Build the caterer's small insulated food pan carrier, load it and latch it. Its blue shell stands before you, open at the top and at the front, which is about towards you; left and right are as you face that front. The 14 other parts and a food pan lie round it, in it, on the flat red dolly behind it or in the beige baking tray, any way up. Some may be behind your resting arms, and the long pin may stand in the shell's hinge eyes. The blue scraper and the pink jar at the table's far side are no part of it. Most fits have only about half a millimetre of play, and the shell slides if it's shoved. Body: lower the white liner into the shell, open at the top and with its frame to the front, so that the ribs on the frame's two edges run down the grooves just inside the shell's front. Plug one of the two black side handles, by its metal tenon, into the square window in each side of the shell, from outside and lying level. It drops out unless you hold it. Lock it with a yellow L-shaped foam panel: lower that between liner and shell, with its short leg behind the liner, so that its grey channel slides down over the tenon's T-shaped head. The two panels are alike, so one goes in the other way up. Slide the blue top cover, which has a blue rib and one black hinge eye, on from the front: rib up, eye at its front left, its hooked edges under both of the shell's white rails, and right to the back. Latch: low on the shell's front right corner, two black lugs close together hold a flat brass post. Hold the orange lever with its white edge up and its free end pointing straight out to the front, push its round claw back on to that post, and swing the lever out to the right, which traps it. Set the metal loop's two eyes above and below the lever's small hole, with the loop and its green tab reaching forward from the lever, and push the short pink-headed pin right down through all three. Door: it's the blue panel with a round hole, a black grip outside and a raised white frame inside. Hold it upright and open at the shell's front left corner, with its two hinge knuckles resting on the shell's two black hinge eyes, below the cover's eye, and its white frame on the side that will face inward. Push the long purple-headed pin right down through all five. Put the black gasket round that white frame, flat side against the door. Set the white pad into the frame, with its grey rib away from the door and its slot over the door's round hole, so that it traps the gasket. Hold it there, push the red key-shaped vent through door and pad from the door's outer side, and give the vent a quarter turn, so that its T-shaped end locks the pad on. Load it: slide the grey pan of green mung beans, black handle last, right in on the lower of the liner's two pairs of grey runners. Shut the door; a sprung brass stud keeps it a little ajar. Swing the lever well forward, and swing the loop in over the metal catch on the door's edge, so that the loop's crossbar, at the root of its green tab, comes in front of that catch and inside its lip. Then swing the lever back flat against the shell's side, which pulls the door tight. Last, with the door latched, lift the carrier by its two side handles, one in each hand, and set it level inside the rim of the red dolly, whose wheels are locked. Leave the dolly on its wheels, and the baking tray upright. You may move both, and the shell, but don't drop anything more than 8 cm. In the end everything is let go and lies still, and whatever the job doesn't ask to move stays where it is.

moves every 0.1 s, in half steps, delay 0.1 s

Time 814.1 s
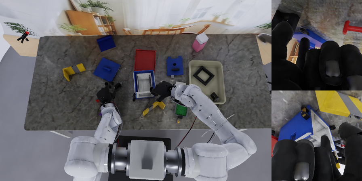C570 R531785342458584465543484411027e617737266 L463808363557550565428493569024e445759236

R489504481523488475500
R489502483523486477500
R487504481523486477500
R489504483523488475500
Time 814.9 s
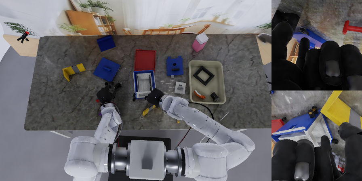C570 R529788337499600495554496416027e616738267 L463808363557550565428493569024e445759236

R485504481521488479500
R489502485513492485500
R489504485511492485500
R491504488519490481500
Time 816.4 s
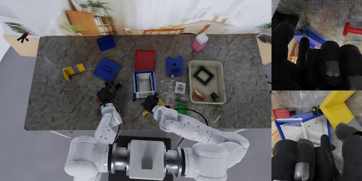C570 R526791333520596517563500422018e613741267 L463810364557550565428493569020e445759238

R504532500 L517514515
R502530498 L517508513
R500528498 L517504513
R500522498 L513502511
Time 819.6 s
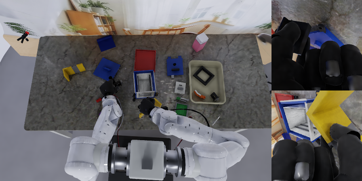C570 R519781327516596523573504432009e613741268 L470802369567550555434507575010e442760243

R443450515508470504495 L504490502481514487493
R463462524508480504495 L502488504490510490493
R474470539506482502495 L502490504490510492493
R471470555504478500495 L506494500484512491493
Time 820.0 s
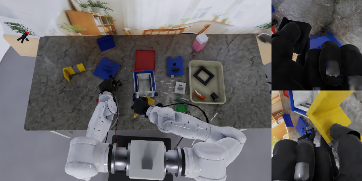C570 R509774328509595529585508447009e610741274 L471802369575551542442521579010e437759247

R471464563506478500495 L502490504486512491493
R473466565506478500495 L504490504486512491493
R471468569506476500495 L504494504482514491493
R479472559506480500495 L502494504486512493493
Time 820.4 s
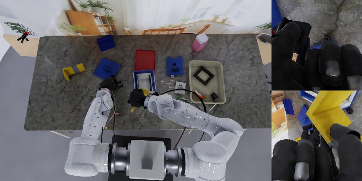C570 R502769339504595531593509464009e607738284 L473802368582549528452536580010e432758251

R487480563502478498495 L502492504484510495493
R490488573500472496495 L508496500478512493493
R497490566502482496495 L506494504486508495493
R499494562500480496495e491446555 L506494504484508495493
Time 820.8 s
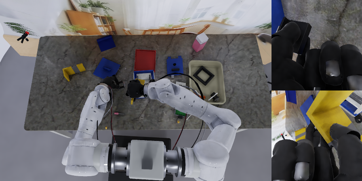C570 R499766350499595532598507481009e603733294 L474801368587548514460549578010e429757259

R495498566498470494495e485430567 L510498498476512493493
R507496566502480492495 L504494506484510495493
R513500563500484492495 L504494506486508495493
R515506561496480490495 L510496500482510495493
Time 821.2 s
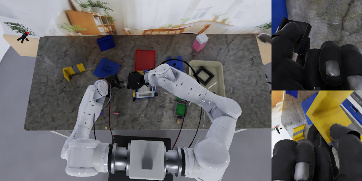C570 R499766361496596529600504498009e600722304 L476801368589545502468561572010e427756266

R519504565496484490495e470432549 L508494502482510495493
R510498542498492494495e484446533 L504496504490506496493
R507498522 L506496502484506497493
R500498506 L512498497474510493493
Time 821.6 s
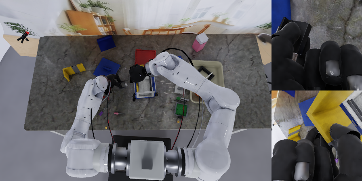C570 R502767370498597526600500508009e596713311 L478801367591541491474571566010e427754273

L514492503472508493493
R498496502 L514494503470506493493
R498496502e502476506 L518494501470506491493
R498496502e504474508 L518494501468506492493
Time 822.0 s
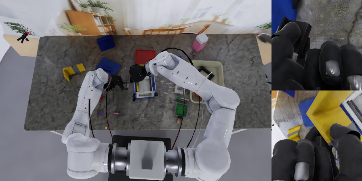C570 R501767370498597526600500508009e596713311 L480800366592533477482585550010e428751284

R506500504 L518494501468504492493
L516494503472502491493
L510496504482502495493
L512496501482500495493
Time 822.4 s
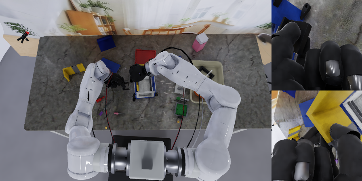C570 R502767371499596526600499508009e596710312 L484800366592522469488594531010e432747294

Re502478506 L514494497478498491493e508476534
Re502476506 L512496499480496493493e503478530
R502500502 L502500502478494493493
L506498500473492485493
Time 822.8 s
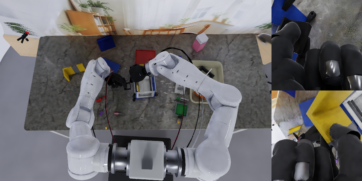C570 R502767371499596526600499508009e596708313 L486799365594512468492598516010e434743300

L506498502484496491493
L502498504
L500496502
hold
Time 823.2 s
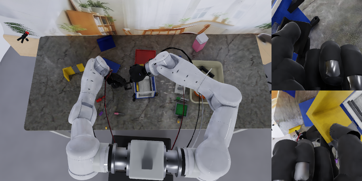C570 R501767371499596526600499508009e596707313 L487799365595505470497600506010e437740304

hold
hold
hold
L506500500504496498493
L512500499506494498493
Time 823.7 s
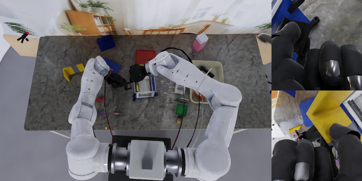C570 R501767370498596526600499508009e596707313 L487799366595505470497600507010e437741304

L512502497
L510502498
L510500500
L510500500e492494504
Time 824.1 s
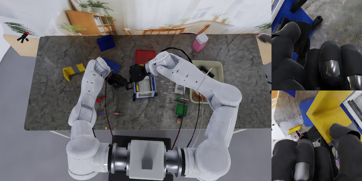C570 R501767370498596526600499508009e596707313 L489799365596505472498600509010e436742302

L506502498e486492503
L498502496
L498500496
L500500496500502500493
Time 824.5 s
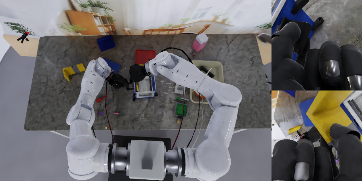C570 R501767370498596526600499508009e596707313 L490799365596505472498600509010e435741302

L502502500498510500493
L504502504498516500493
L508498510500518500493
L508498510500516500493
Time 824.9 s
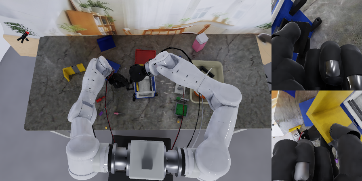C570 R501767370498596526600499508009e596707313 L490799365593504464499600509010e437739306

L506498508500508500493
L506500506
L504502502e496490508
L502504502e494490508
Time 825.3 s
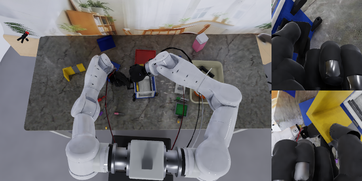C570 R501767370498596526600499508009e596707313 L491799366591504459500600509010e441736310

L494508500
L498504502500500504493
L500502502498500510493
L502498500499500516493
